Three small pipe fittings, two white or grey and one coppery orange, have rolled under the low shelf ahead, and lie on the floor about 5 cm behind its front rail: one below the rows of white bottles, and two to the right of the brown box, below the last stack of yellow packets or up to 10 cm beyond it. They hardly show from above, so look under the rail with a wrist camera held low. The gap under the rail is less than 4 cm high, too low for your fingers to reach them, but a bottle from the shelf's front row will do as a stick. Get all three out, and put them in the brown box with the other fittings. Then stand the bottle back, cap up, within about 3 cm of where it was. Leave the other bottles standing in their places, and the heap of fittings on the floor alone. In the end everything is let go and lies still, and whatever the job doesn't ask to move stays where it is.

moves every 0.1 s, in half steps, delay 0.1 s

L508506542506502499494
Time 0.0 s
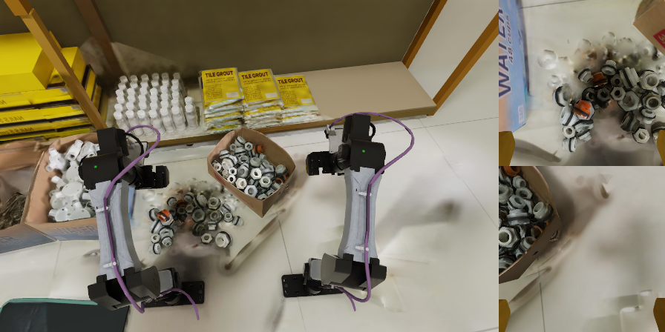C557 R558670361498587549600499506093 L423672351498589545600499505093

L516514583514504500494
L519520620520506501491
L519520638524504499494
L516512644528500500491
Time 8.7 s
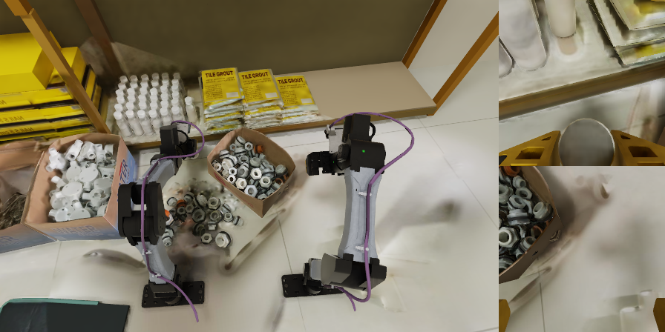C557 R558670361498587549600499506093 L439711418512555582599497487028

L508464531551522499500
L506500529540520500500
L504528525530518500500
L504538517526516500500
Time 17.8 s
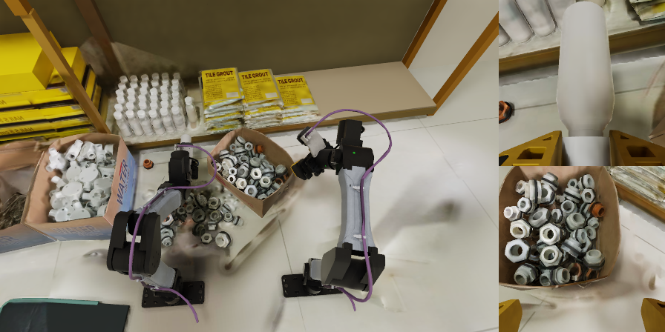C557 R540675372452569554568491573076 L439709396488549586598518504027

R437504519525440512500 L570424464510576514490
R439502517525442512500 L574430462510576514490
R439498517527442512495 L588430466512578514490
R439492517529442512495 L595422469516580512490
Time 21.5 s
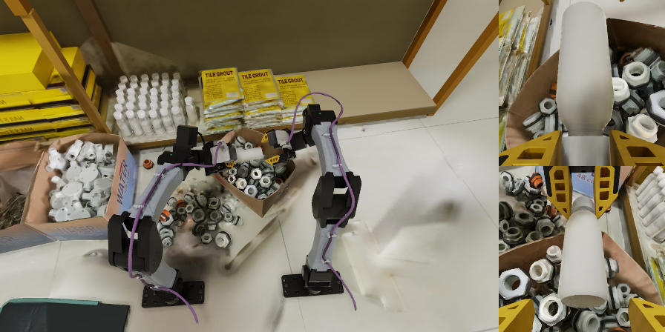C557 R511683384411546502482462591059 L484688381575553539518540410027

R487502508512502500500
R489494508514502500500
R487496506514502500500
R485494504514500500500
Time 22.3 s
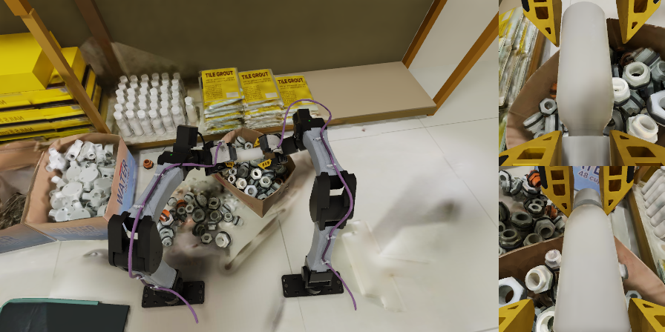C557 R505689384411546501482463591059 L484688381575553539518540410027

R497488506514502500500
R501486504514500500500
R501482504514500500500
R502482502512500500500
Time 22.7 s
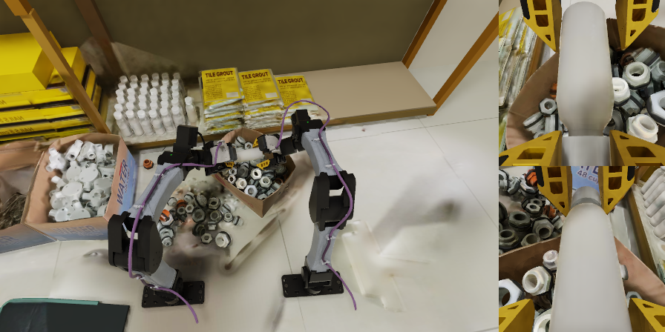C557 R504690384411546502483463591059 L484688381575553539518540410027

R502482502512500500500
R502484502512500500500
R502488502510500499500
R502496502
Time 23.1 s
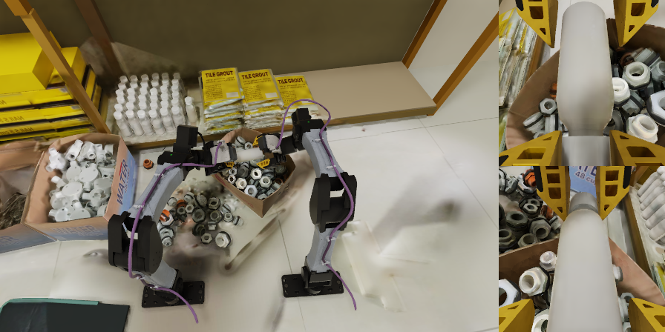C557 R504688385411545504483459590059 L484688381575553539518540410027

R502504500
R502508500
R502506500
R502504500
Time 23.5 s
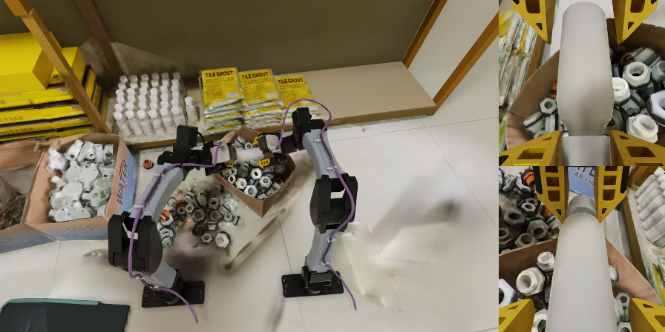C557 R504687385411545505483457589059 L484688381575553539518540410027

hold
hold
R500502500500500500460
R500502500498500500460
R500502500498500500460
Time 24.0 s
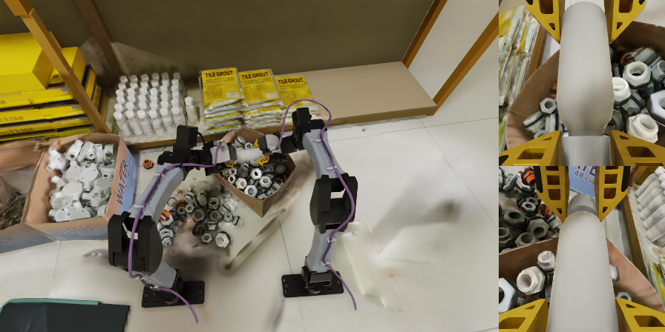C557 R504687385411545505483457589034 L484688381575553539518540410027

R500502500498500500473
R500502500498500500473
R500502500498500500474
L500500500500500500525
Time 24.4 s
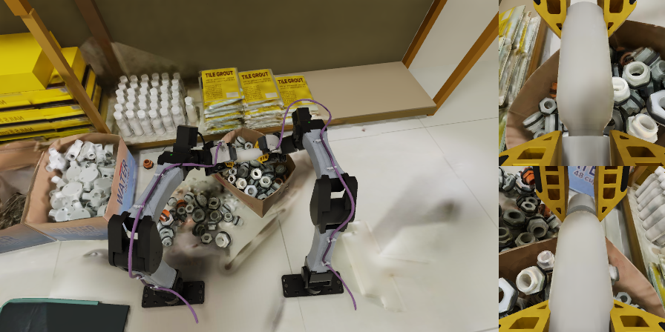C557 R504687385411545505483457589027 L484688381575553539518540410027

L500500500500500500525
L500500500500500500517
hold
hold
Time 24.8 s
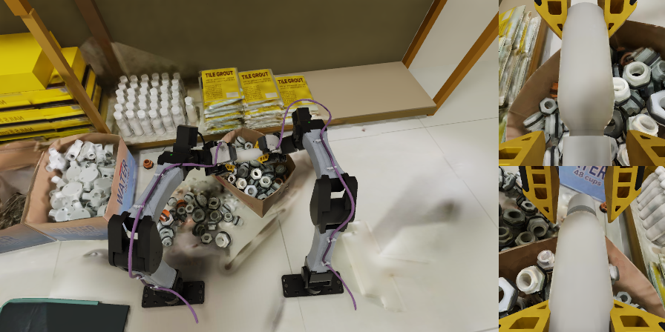C557 R504688385411546505483457589027 L484688381575553539518540410051

hold
R543504508498506502490 L466484487500496500500
R585506516496512501490 L429466476498492498500
R605514531493526505490 L416478480495480495500
R601520541491536509490 L425504487491472493500
R583528540488538512490 L448536495485468490500
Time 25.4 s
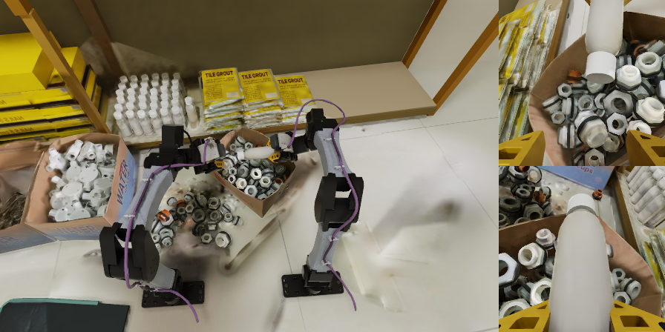C557 R517689388412546513491459591027 L474682380571551548527543414051

R573526543490540515490 L452550509482462487500
R573510551496544516490 L446542525486456488500
R579500556500548516490 L439532532492450489500
R583492556502550516490 L439526532494450489506
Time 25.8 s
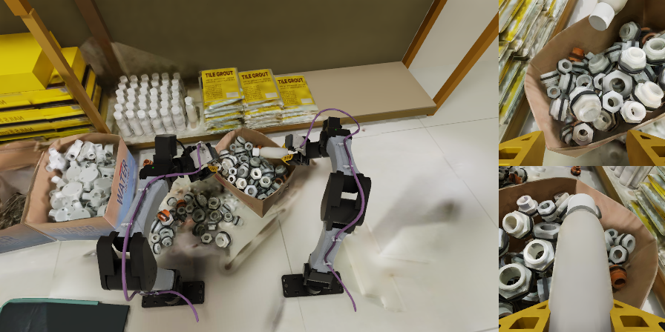C557 R530698393415546526512468594027 L467689380565552556544534417051

R583490558504550515490 L437526531494448489506
R580492560504548515490 L434526535494448489500
R580498560504548513490 L432528535494446489500
R582506560503550510490 L433528533494446489500
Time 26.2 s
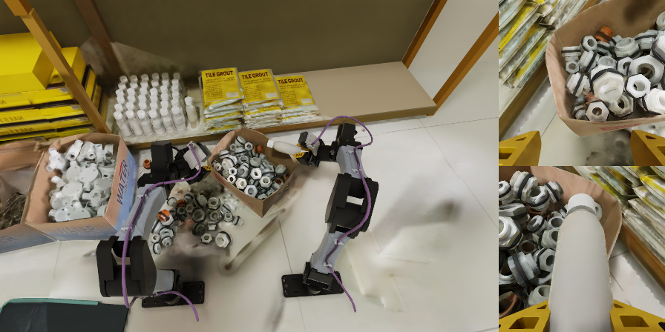C557 R543702399421542545538475589027 L459693383552552567565528429056

R585512559503552508490 L431528530495446489500
R584518561503552508490 L431526530495446489500
R584524561503554507490 L429526530495446489500
R586530561503554507490 L429524532495446489505
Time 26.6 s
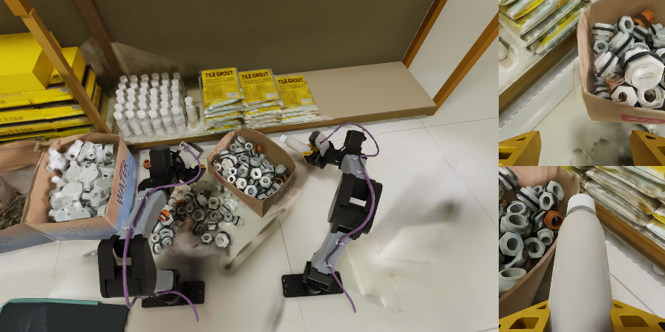C557 R554708405432541560559483579027 L451698386537553576581521446056

R588542561501556506490 L427530530495446489505
R590552561499556508490 L427538530493444491500
R590558561499556508490 L425548530489444490500
R592556560499558508490 L425554530487444490500
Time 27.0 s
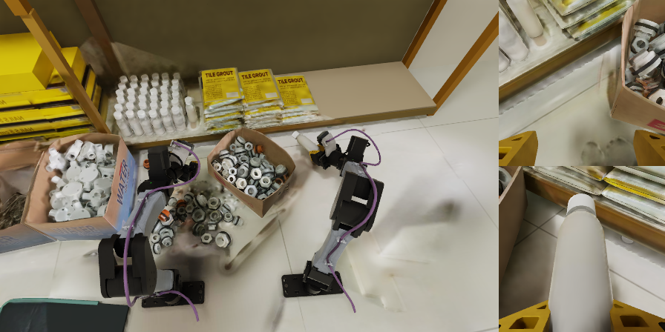C557 R564716411446542573577489563027 L442699389520553582593516467061

R595552558501558506490 L423554527487444490500
R597550556501558506490 L423550527489444490500
R597550554501558504490 L423546527491444491500
R595550554501560504490 L423542529493444491506
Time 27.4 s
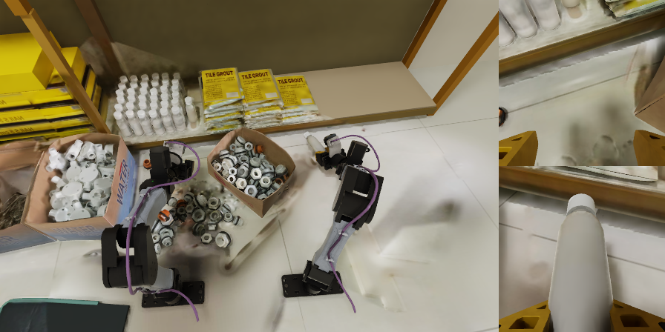C557 R575727417464546581590496543027 L434706392503558581599509490061

R595546558503560505490 L421534531495442491506
R573532569508546501490 L420526535497442493500
R551516578510532497490 L420520537497442493500
R536494572515520494490 L420524533495442493500
